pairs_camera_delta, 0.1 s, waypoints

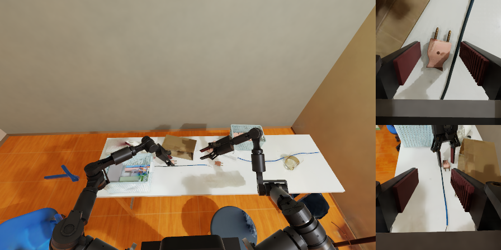R 94 195 1125, -76 41 50, 4 -75 66, 48. L -124 283 1318, 37 53 77, 32 70 -63, 57. Camera 1198, 0 -67 -75

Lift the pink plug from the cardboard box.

R: position x=+0 y=+0 z=+0 rotation rx=+0.1 ry=+0.1 rz=+0.3 grip=+2 | L: position x=+1 y=+9 z=+6 rotation rx=+0.1 ry=-0.1 rz=+0.3 grip=-4
